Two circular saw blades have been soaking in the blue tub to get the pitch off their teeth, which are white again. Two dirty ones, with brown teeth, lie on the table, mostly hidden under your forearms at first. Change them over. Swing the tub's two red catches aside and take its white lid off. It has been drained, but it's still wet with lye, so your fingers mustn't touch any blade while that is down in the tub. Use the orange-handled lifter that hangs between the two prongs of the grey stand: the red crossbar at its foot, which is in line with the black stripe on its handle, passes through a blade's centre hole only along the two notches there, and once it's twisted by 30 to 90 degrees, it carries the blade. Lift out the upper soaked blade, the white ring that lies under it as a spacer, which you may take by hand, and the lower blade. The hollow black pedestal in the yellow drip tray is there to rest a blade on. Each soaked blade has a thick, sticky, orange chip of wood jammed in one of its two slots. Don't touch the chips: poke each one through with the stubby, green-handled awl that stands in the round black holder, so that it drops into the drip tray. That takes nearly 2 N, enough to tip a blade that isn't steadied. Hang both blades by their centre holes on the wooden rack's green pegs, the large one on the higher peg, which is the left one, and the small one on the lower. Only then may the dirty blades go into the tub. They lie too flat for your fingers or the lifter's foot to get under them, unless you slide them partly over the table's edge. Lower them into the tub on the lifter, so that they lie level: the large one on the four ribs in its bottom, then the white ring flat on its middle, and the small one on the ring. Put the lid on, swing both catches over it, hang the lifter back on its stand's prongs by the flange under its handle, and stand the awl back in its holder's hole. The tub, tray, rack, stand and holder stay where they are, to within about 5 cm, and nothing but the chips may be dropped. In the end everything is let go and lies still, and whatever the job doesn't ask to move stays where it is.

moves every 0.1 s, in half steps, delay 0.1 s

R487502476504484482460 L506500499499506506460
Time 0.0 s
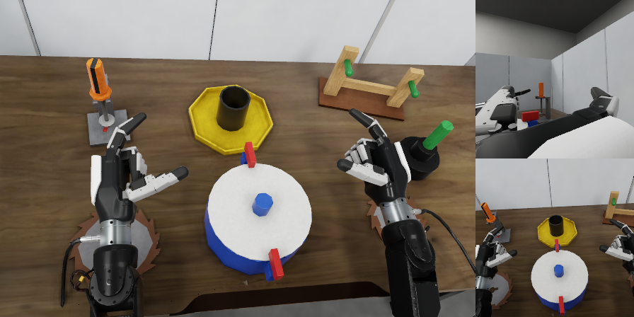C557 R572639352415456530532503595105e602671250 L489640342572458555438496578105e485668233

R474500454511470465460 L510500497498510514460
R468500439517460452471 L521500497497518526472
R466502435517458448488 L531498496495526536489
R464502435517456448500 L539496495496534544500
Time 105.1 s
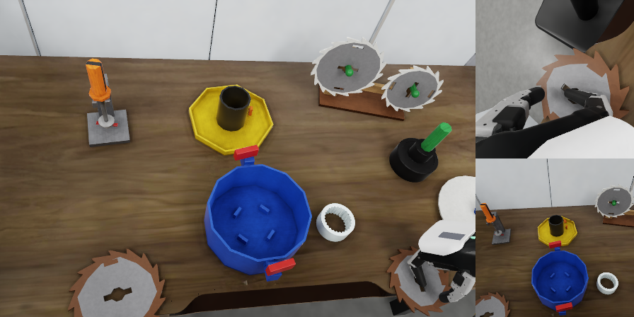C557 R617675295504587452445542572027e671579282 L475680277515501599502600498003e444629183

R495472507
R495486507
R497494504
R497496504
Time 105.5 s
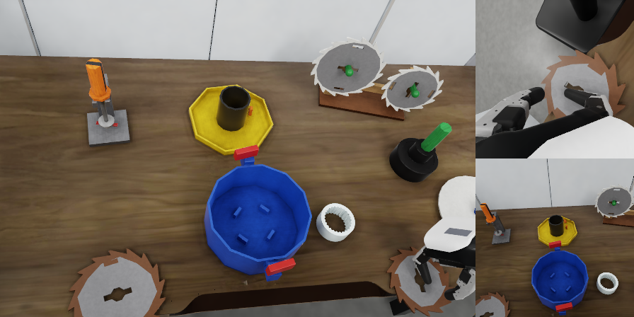C557 R617671296504588453445542572027e672577280 L475680277515501599502600498003e444629183

R498496502
R498496502
hold
hold
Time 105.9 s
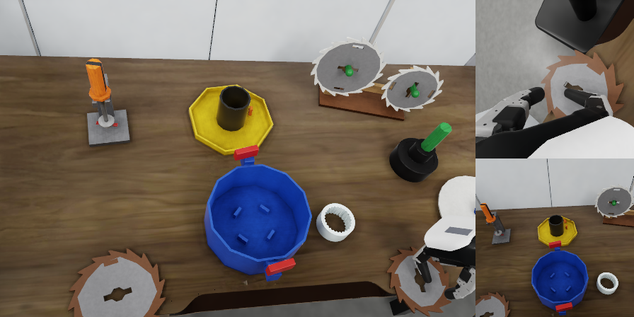C557 R616671296504588453445541573027e672577279 L475680277515501599502600498003e444629183

hold
hold
hold
hold
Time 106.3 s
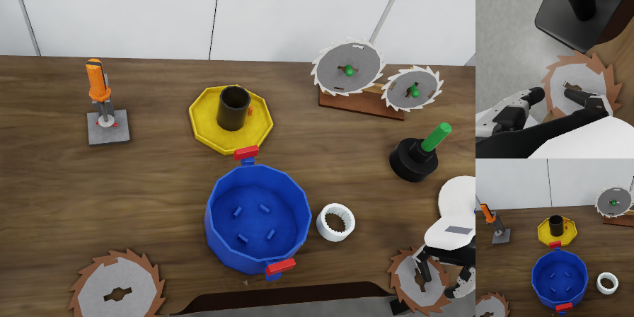C557 R616670296504588453445541573027e672577279 L475680277515501599502600498003e444629183

R508498497493514507500 L500486500
R519496493488528515500 L500472500
R535496497483546518500 L503452508
R545498496479556521500 L504438519502502500500
R547498496477558523500 L519424553504508501500
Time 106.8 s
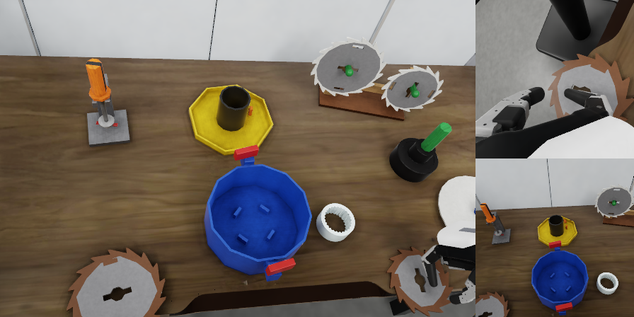C557 R618669294482581445456544578027e675575272 L475675277515504599502600496003e443628185

R549498495477558523500 L530414589506512501500e457536609
R545500494479558523500 L542406621510518501500
R544502492477558523500 L544406635512522498500
R532506490485534510500 L527432597514514500500
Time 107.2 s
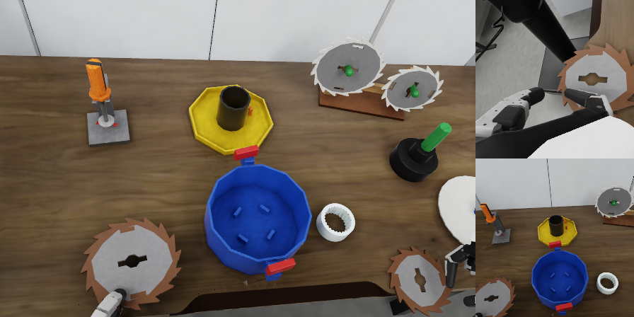C557 R624667293445564447480552583027e677573263 L481663291523506597503600493003e436632201

R521508493496510499500 L510460548512508504500
R508504499 L505490511
R502502500 L502496502
L500496502
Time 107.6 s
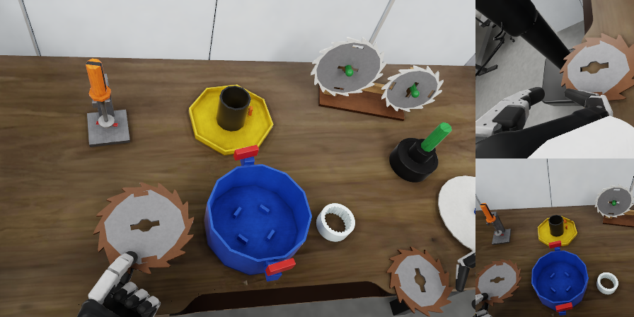C557 R628667292438561450487555583027e678573261 L483657300527501596502600498003e432632216

L500496502
hold
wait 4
R501500496493516507500 L501496538502502500500
R499498490488530516500 L500494575502506500500
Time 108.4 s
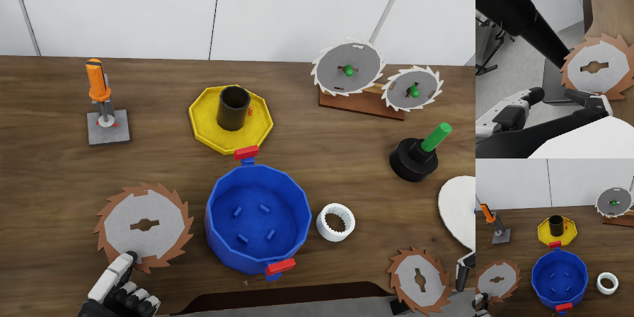C557 R628667292437560451488555583027e678573260 L483657300528501596502600498003e431631218

R500498482481546522500 L499490615502508502500e482480621
R503498478478554525500 L502484637503510505500e485470637
R506500473476556525500 L508480646505512505500
R504502472476556527500 L513480645505514505500
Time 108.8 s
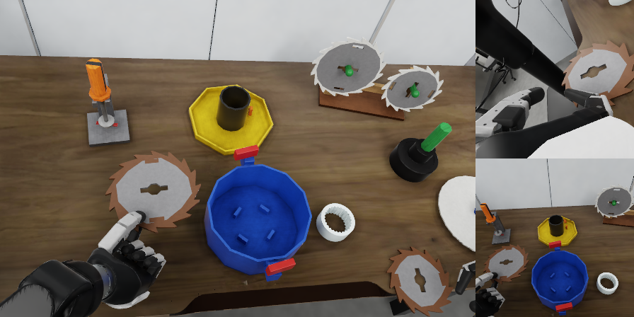C557 R626666290415543468503564577027e678573259 L484656319533503594502600496003e430629237

R502504472476556527500 L523480642504514501500
R502506470474556527500 L532482640504512501500e529462629
R500508468474556527500 L546482635504512503500e537456630
R494510467476556529500 L557482631503514505500
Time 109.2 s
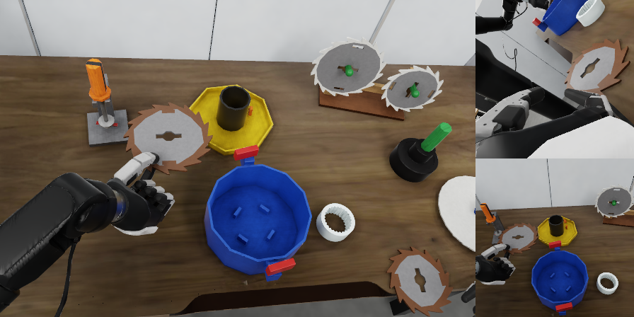C557 R628666288403523501519577561027e679575257 L488654345540501592501600498003e434625260

R492512467474556531500e510534457 L581482614502516502500
R494514467474560531500 L597484600502514500500
R497518463469570536500 L606494585502514500500e577472599
R495524459466580542500 L605504575500514500500e581470590
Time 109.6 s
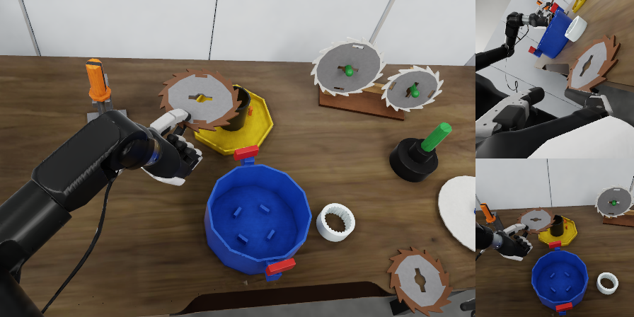C557 R627667285404512523522584549027e680579254 L499651364547501588500600499003e444621279

R498530455462590545500 L573518554500512502500
R500536454459598549500 L549532537500508502500
R500542454459604551500 L526526518
R500544454459604549500 L507516505
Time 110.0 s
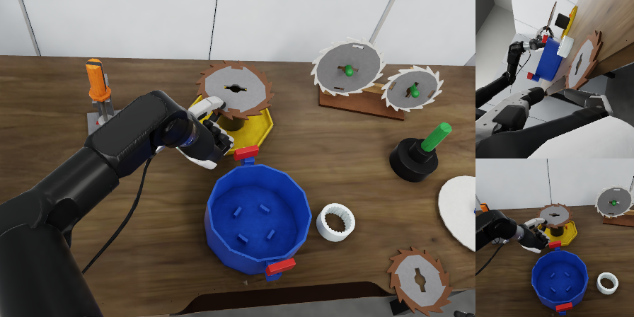C557 R626670284413502550520593531027e681586247 L516654375554500584501600499003e457618292

R495542463462594545500 L500504500
R489534476469576538500
R481516509485540520500
R477502537497516508500e485544464 Le497488504
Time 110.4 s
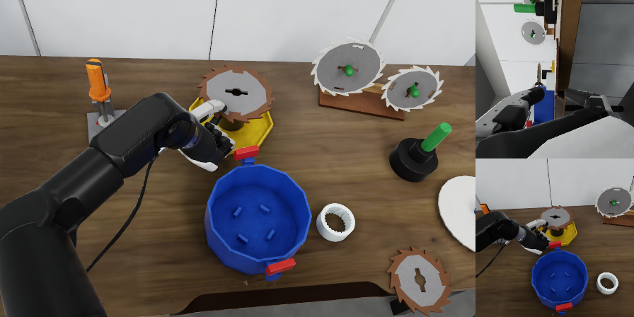C557 R625679278455501589502600500027e679600227 L517656375554501584500600498003e458619292

R481494554503506505500e487542478 Le495486503
R478492556503504505500
R479496552
R477494553
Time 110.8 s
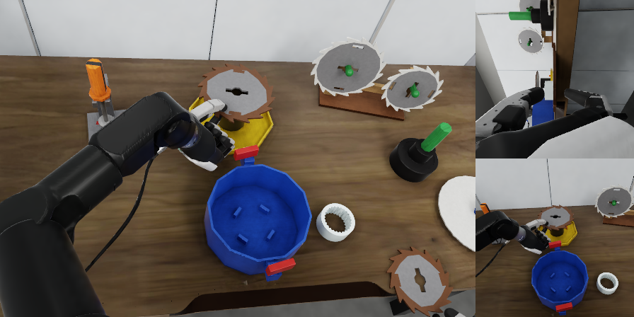C557 R622680285461502592500600498027e677607223 L517656375555501584499600499003e458617293

R483492538e489532492
R489492519e490520483
R497494506
hold
